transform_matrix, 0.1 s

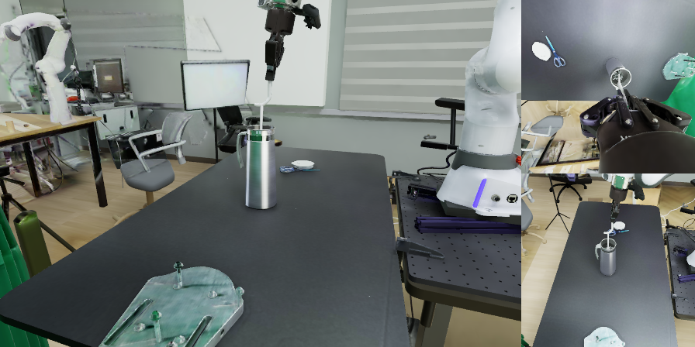R 548 56 370, 15 11 -98, -10 99 9, 12. Camera 260 917 391, 33 -89 -32, -94 -35 0
matrix: -0.984 -0.105 0.146 0.548 -0.089 0.990 0.109 0.056 -0.156 0.094 -0.983 0.370; gripper: 0.012

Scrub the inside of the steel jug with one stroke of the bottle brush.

matrix: -0.985 -0.105 0.138 0.549 -0.091 0.990 0.109 0.053 -0.148 0.095 -0.984 0.416; gripper: 0.000
